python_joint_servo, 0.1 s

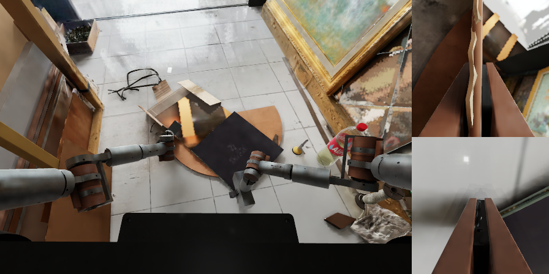R joints -59 84 18 -56 36 62 -38, 405 -148 20, 1 2 -100, 98 22 1, 0. L joints -117 -100 144 -29 28 47 -139, 724 201 82, 59 14 -79, 67 -62 40, 2. Torso joints 22. Base. Camera 154 -2 961, 53 1 -85, 1 -100 -1
right.servo_j([-1.035, 1.464, 0.308, -0.978, 0.621, 1.088, -0.655])
right.gripper.move(0.000)
left.servo_j([-2.034, -1.741, 2.517, -0.498, 0.494, 0.817, -2.433])
left.gripper.move(0.002)
torso.move(0.022)
base.move(0.000, 0.000, 0.000)

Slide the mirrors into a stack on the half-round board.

right.servo_j([-1.033, 1.472, 0.303, -0.969, 0.614, 1.099, -0.655])
left.servo_j([-2.025, -1.744, 2.520, -0.518, 0.496, 0.835, -2.430])
left.gripper.move(0.000)
